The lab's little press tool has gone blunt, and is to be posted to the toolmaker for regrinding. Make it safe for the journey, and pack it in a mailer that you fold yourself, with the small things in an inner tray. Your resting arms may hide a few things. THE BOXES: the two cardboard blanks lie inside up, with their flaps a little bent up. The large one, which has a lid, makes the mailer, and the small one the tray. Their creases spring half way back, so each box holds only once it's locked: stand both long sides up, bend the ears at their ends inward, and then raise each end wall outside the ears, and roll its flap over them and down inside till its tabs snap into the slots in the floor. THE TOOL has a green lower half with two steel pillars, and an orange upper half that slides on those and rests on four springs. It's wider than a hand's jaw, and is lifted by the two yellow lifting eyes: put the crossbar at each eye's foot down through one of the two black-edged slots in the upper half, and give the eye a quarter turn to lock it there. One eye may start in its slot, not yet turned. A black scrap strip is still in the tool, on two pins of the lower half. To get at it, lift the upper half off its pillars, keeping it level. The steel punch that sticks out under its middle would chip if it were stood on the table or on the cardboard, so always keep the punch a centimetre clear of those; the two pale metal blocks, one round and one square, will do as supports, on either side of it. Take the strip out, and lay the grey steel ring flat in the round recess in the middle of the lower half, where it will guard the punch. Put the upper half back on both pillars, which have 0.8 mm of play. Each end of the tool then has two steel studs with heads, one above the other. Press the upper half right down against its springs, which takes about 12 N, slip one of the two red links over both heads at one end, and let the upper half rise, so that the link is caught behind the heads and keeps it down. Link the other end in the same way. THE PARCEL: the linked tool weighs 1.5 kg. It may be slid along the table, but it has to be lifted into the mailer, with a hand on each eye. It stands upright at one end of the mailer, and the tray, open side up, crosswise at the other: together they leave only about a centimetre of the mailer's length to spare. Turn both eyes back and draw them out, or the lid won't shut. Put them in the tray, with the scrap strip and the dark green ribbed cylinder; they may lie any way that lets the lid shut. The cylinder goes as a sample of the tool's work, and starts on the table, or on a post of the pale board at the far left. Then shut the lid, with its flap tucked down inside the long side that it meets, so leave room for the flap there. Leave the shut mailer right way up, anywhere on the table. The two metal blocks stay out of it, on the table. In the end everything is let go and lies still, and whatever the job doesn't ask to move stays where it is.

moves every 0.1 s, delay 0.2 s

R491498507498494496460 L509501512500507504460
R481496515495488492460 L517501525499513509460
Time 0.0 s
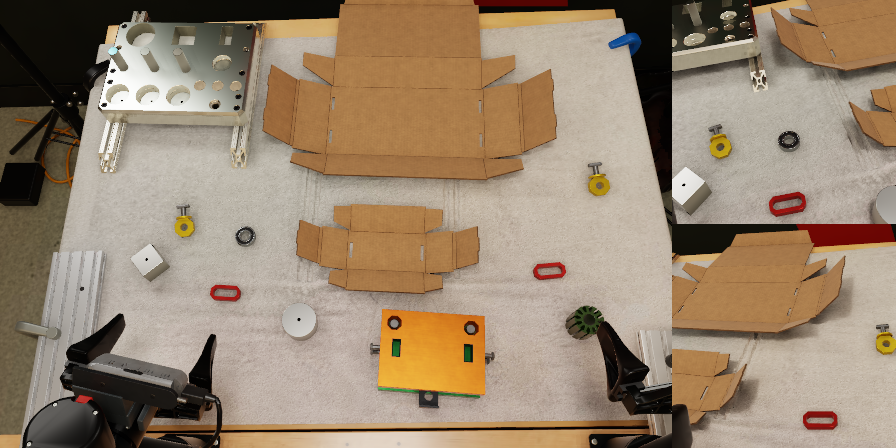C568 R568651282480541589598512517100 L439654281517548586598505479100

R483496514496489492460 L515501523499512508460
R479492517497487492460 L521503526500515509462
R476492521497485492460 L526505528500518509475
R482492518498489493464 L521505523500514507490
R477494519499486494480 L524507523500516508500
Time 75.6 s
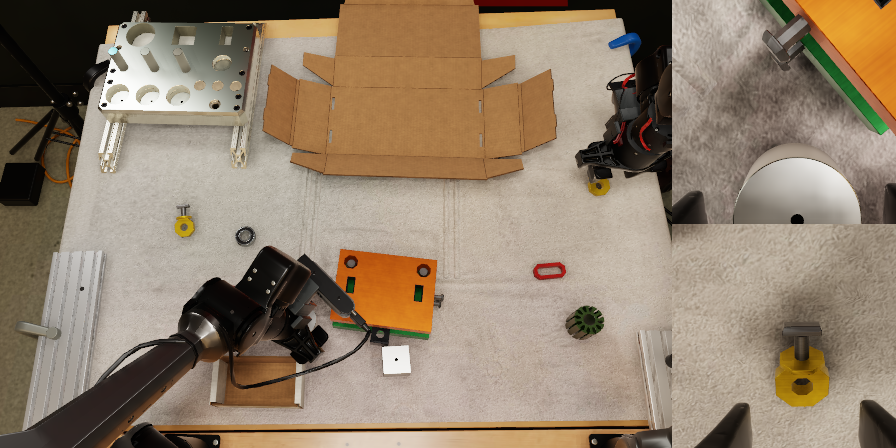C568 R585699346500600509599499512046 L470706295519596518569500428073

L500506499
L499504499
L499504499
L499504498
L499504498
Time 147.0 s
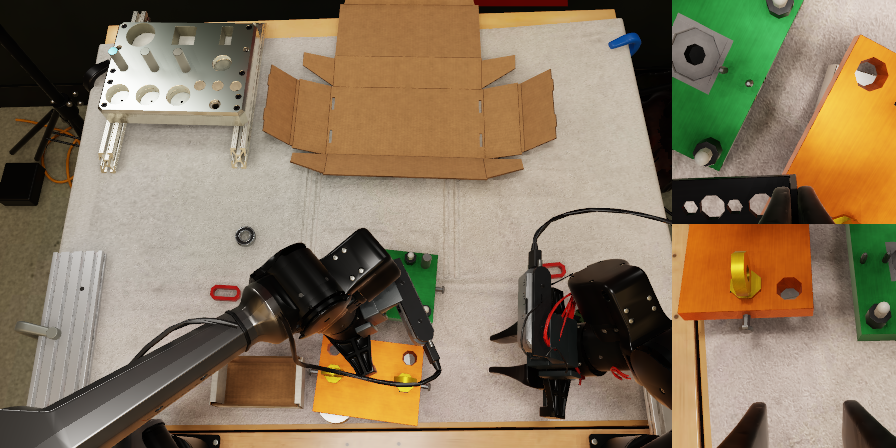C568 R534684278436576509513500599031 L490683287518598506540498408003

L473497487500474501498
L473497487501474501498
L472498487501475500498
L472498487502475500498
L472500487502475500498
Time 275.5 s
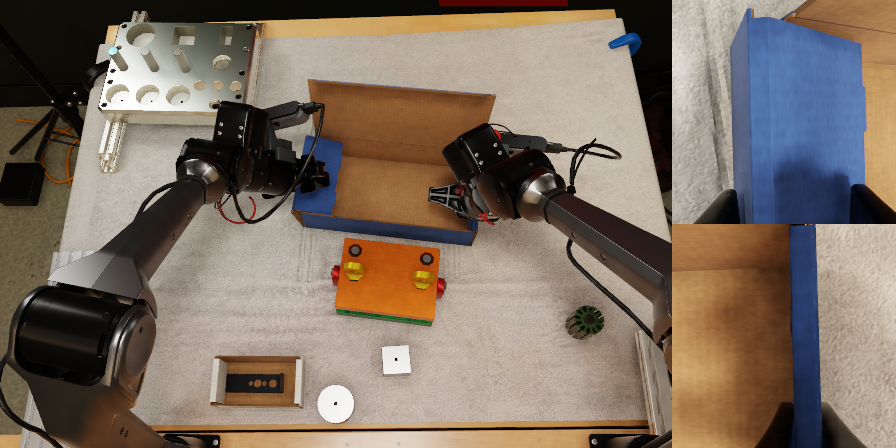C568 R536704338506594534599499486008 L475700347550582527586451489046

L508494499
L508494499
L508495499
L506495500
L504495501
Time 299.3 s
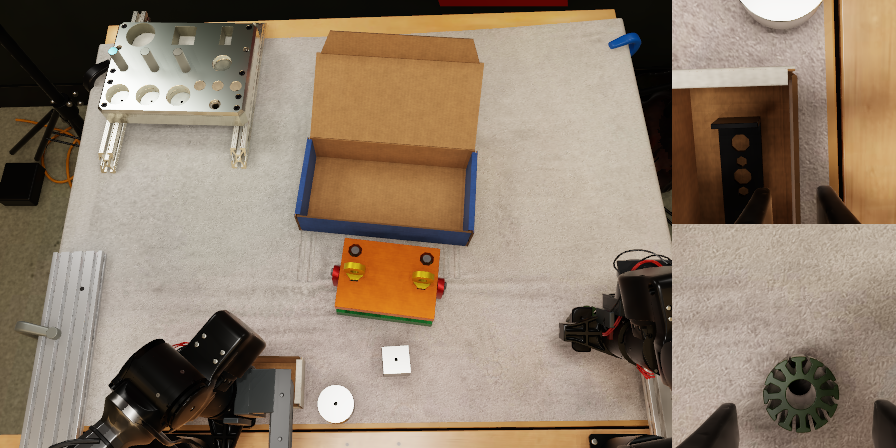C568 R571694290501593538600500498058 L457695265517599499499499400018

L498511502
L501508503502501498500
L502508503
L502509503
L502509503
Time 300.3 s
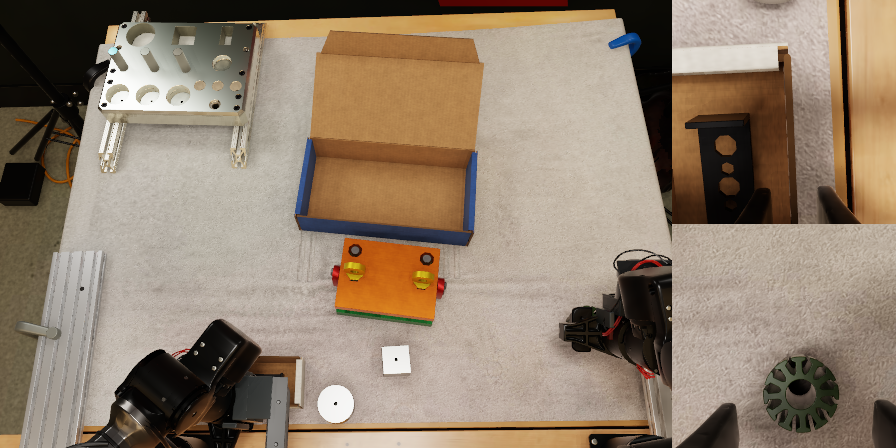C568 R571694290501593538600500498058 L455703264517598500498501400018

L502501501
L502501501
L502501501500500499482
L502501501500500499482
L502501500500500499494
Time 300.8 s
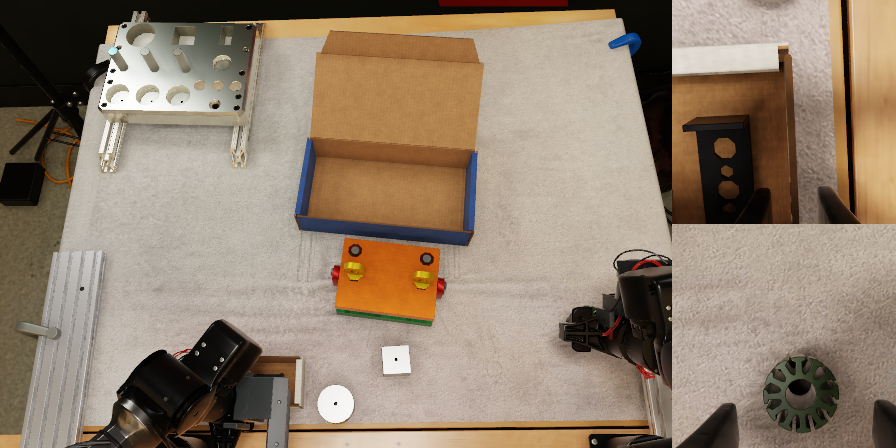C568 R571694290501593538600500498058 L455704265517598500498501400012

hold
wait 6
L502480504500499500499
L503459507500498500499
L508452519500491500499
L511456528500483500499
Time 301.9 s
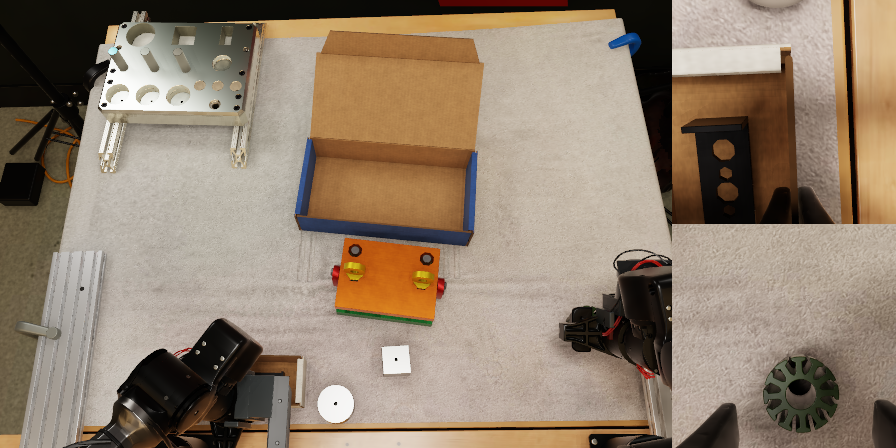C568 R571694290501593538600500498058 L456701266518598500498501400002

L514468535500478500499
L515477538500477501499
L510485529500483501499
L511486532502483501499
L512485536502482502499
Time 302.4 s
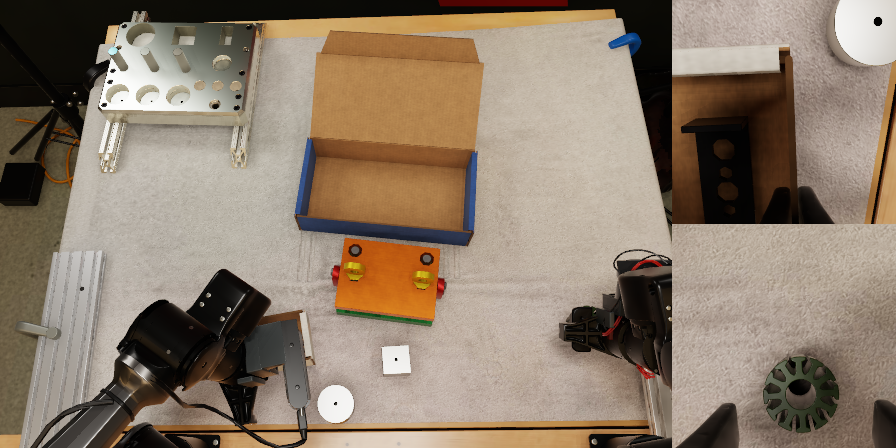C568 R571694290501593538600500498058 L461689276518598502519498402002

L510485531503484501499
L511484534503483501499
L512484536503482501499
L510485531503484502499
L511485534503483501499
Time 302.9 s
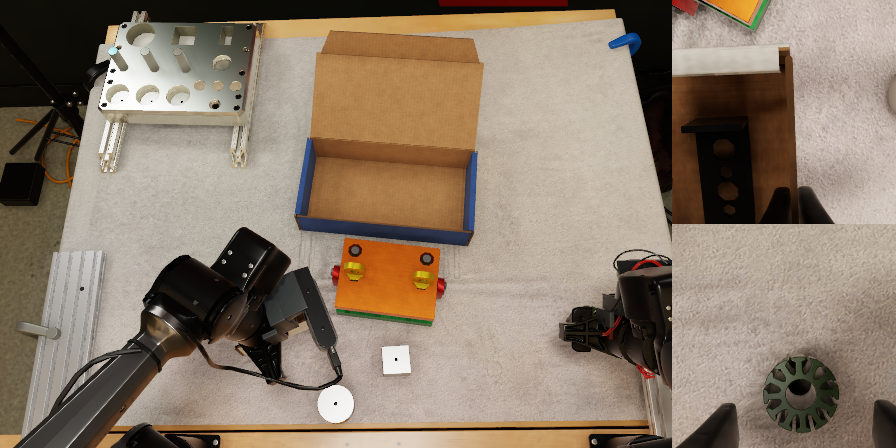C568 R571694290501593538600500498058 L466686287517598504540497408002

L512484537503481501499
L510486531503485501499
L511487534503483501499
L512489538503481501499
L510491532502484501499
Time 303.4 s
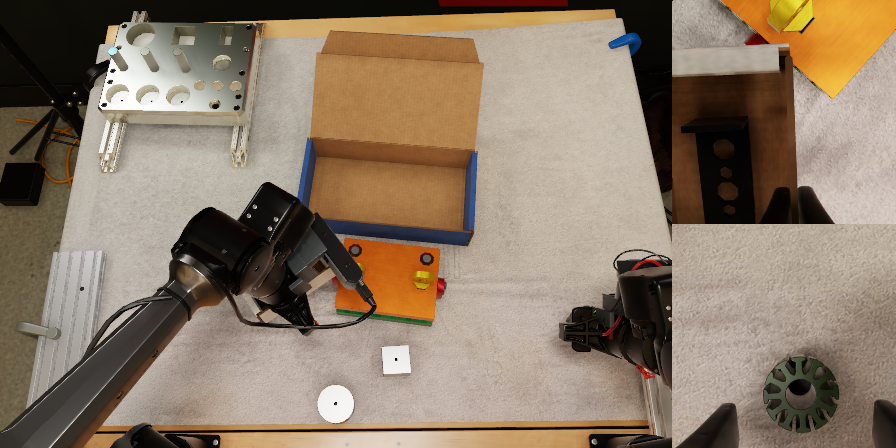C568 R571694290501593538600500498058 L472683299515599508559498419002

L511493535503483501499
L512495538503481502499
L509495532503484502499
L510495535503483501499
L512496538503482501499
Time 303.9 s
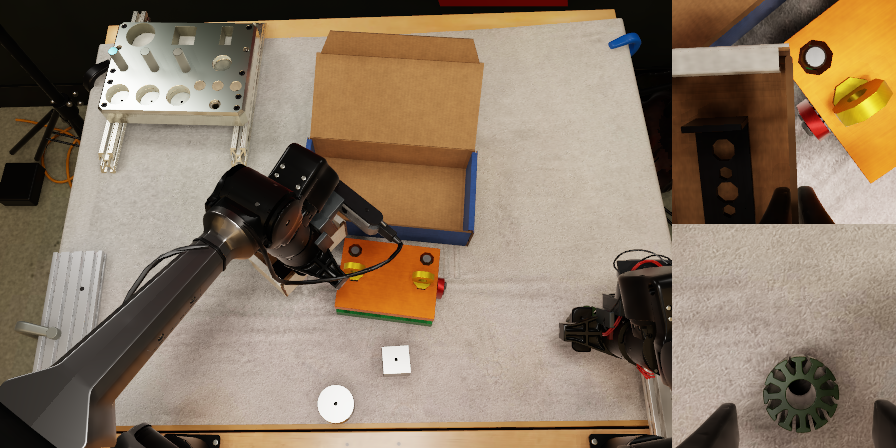C568 R571694290501593538600500498058 L477683311512599510575498434002

L510495532503484501499
L510496534504483501499
L512496538503481501499
L510495532503484501499
L509495532503484501499
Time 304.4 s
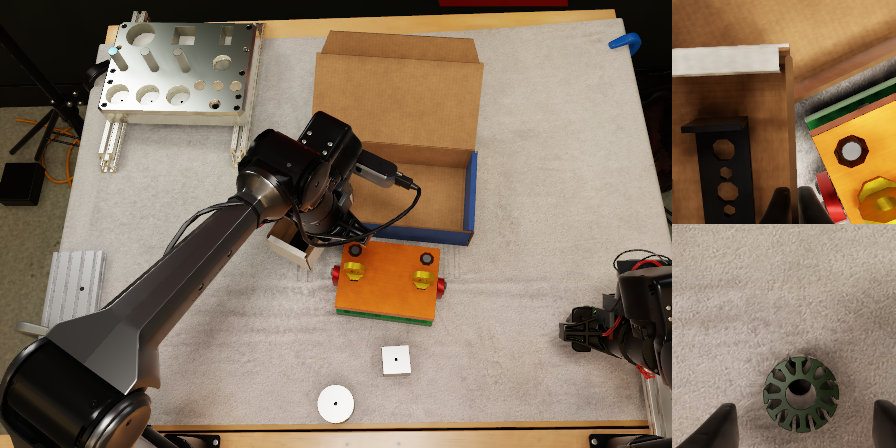C568 R571694290501593538600500498058 L482685323509599512587498452002

L507495530503484502499
L507494530503484502499
L503493521503489502499
L502492517502491502499
L501492516502491502499
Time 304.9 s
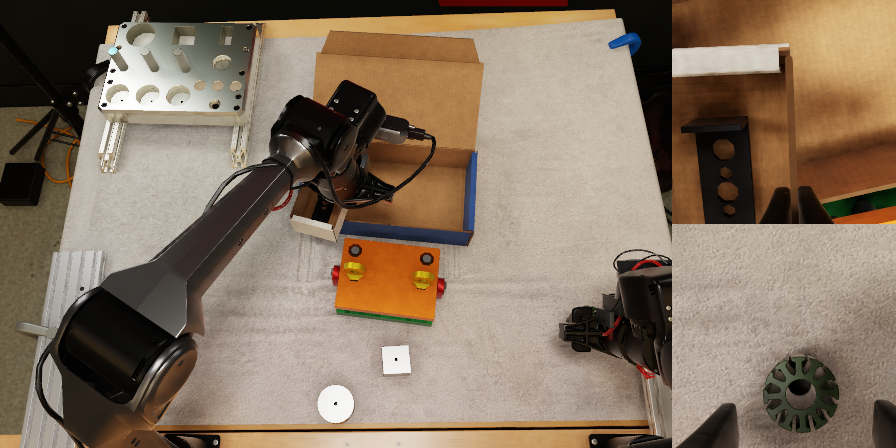C568 R571694290501593538600500498058 L488687335507599514595498470002

L501492516502491502499
L500492515502492502499
L500492513502493502499
L499491512502494502499
L499491511503494502499
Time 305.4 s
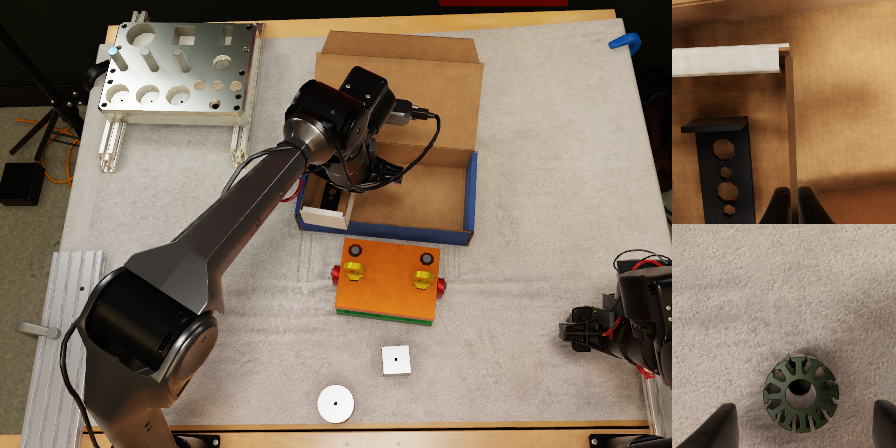C568 R571694290501593538600500498058 L490689340506599514598498480002

L500491511503494502499
L499491510503495502499
L498491507502496502499
L497491505502498502499
L497491504502498502499
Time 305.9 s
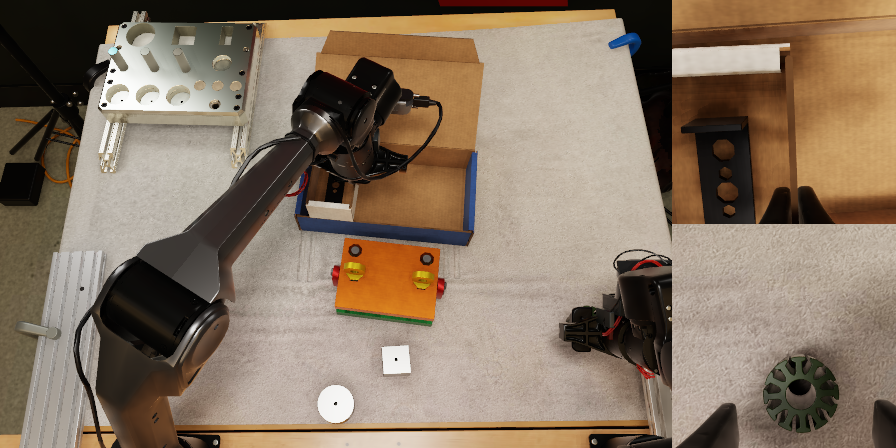C568 R571694290501593538600500498058 L491689343504599515599498486002

L496491503502499502499
L496491503502499502499
L497492503502499502499
L498493502
L499495501
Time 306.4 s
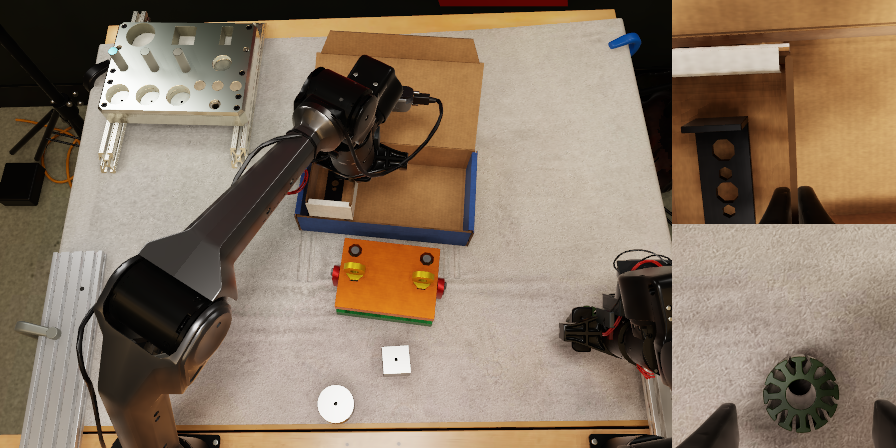C568 R571694290501593538600500498058 L491688344503599516599499486002

L499497500
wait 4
L500500502
L500502504
L500502503
L501502503
L501508502
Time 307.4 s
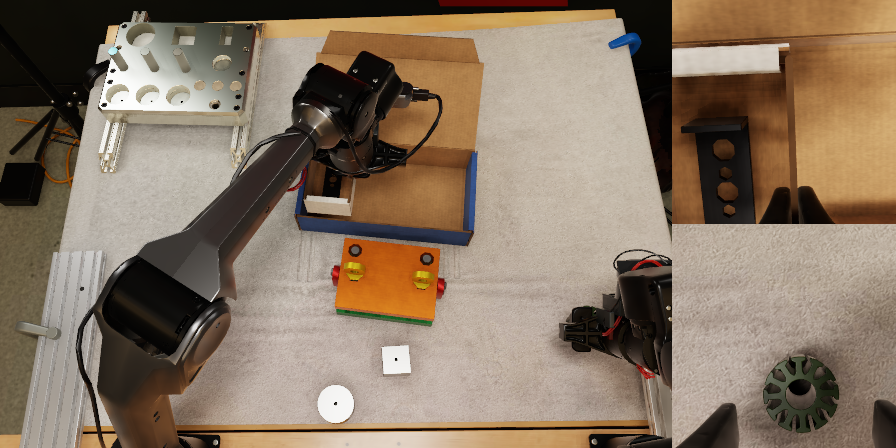C568 R571694290501593538600500498058 L490687345502599517599500487002

L501513501
L501518501
L500522501
L500530501
L500534500
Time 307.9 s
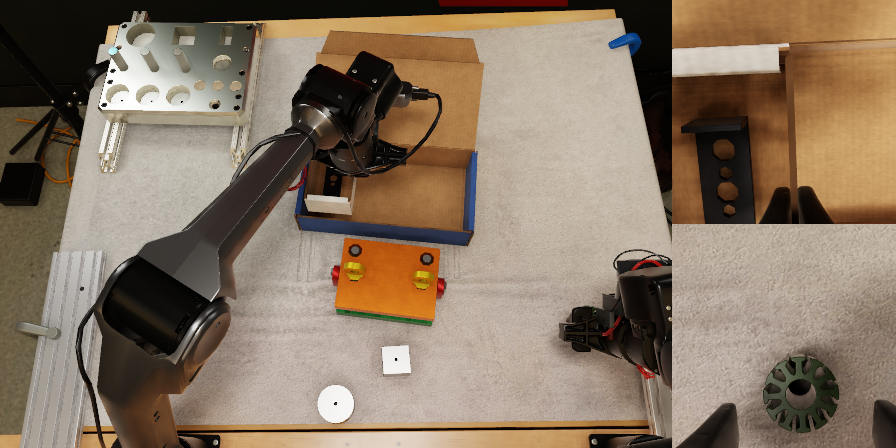C568 R571694290501593538600500498058 L491688345502598518599500487002

L500530500
L500527500
L500524501
L500522501
L500521500
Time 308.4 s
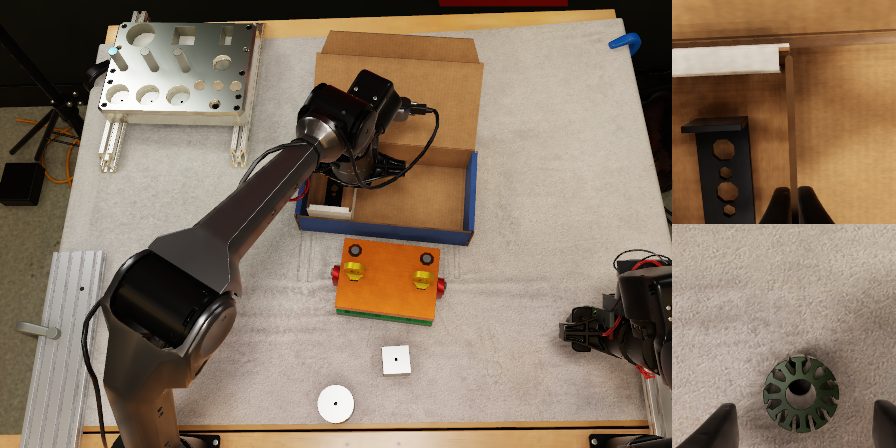C568 R571694290501593538600500498058 L491696345502598517599500487002

L500519500
L497516501
L495512502
L493510503
L492510503
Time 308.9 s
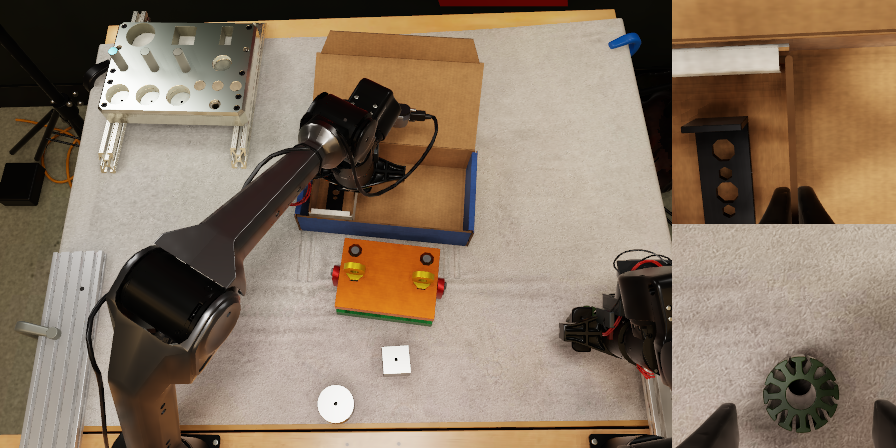C568 R571694290501593538600500498058 L491700346502598518599500488002

L494510502
L497509500
L499509499
L500509499
L500509499
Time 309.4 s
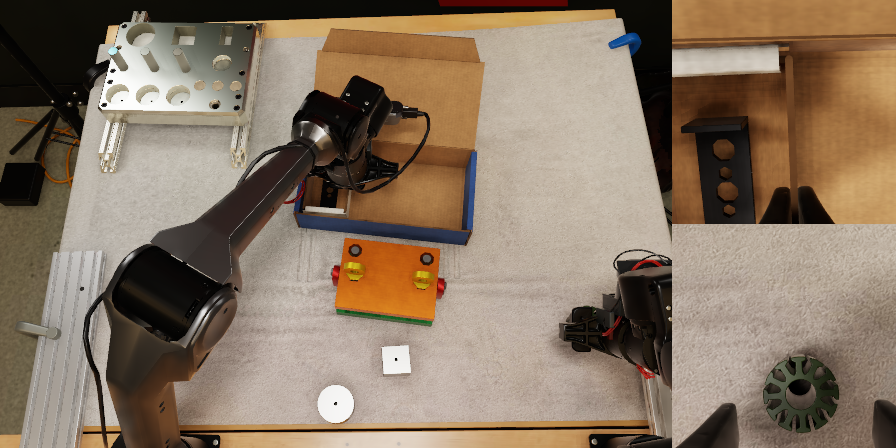C568 R571694290501593538600500498058 L488701347502598518599500488002

L500509499
L500508499
L500505499
L500502499
hold
hold
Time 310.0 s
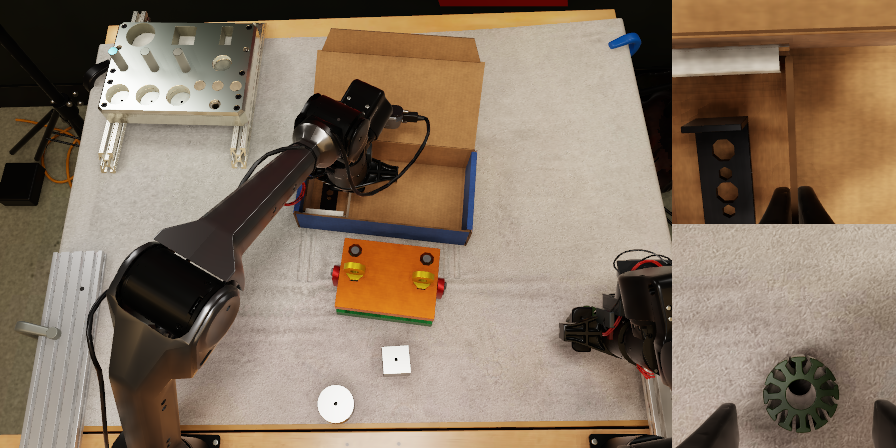C568 R571694290501593538600500498058 L488703347502599517599501488002

R500510503 L500500500500500500514
R500521506 L500500500500500500511
R500525507 L499485499500500500507
R500524506 L498470498
R500521506 L498457498
R499514505 L499460500
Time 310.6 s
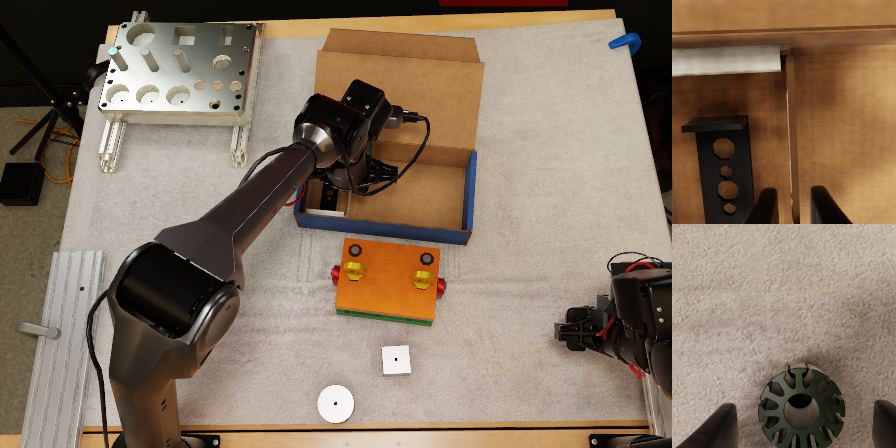C568 R571701292501592538600500498058 L488702346501599516599501487013

R499507503 L497458497502504499500
R499502502 L493458492502507499500
L490453490502509499500
L494462492502506499500
L490467487501507499500
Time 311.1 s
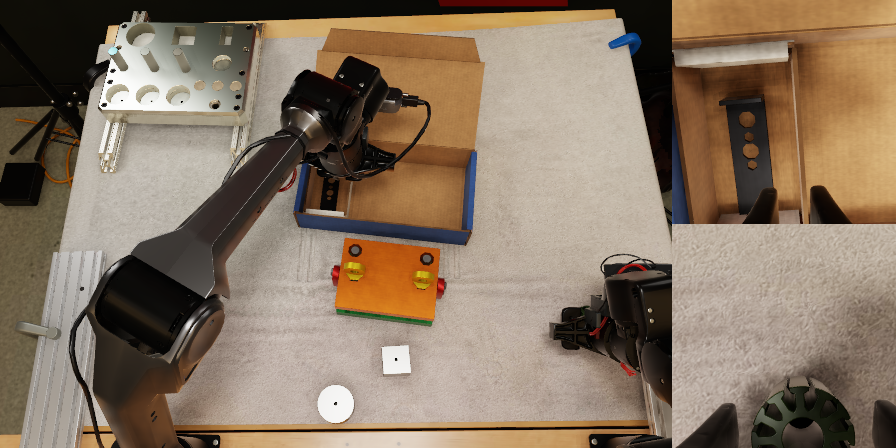C568 R571704293501592539600500497058 L486687345502598518598501482013

L484471480501508499500
L479470474501509499500
L474478469501510498500
L472487467501510498500
L470495465501510499500
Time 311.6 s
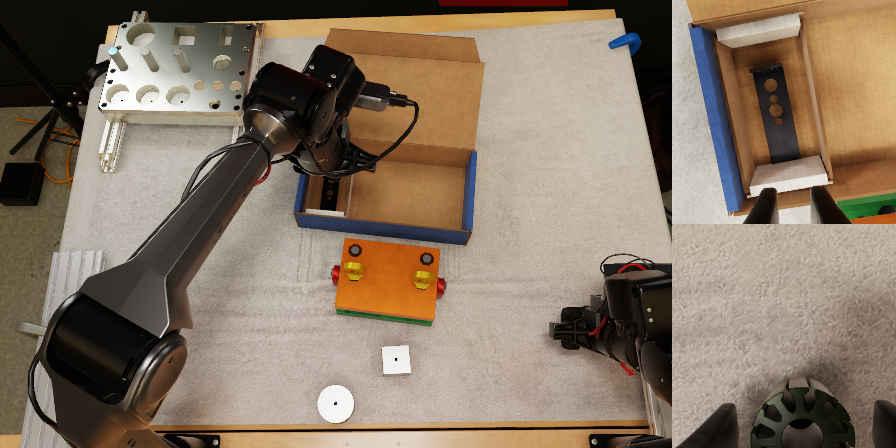C568 R571704293501592539600500498058 L480676339504598520596501473013

L481497477501507499500
R500500500500500500494 L481496478501507498500
R500500500500500500494 L479496475502508498500
R500500500500500500488 L474497469502509498500
R500500500500500500488 L482497478502507498500
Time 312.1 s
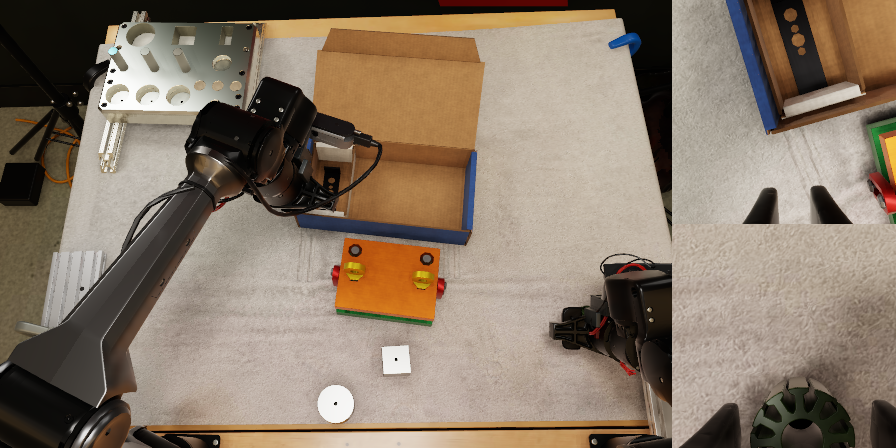C568 R571704293501592539600500498054 L469674327507598519592501462013

R500500500500500500488 L482497478502507498500
R500500500500500500488 L479497476502508498500
R500500500500500499488 L476497471502509498500
R500500500500500500494 L482497478501508498500
R500500500500500500494 L485497480501507498500
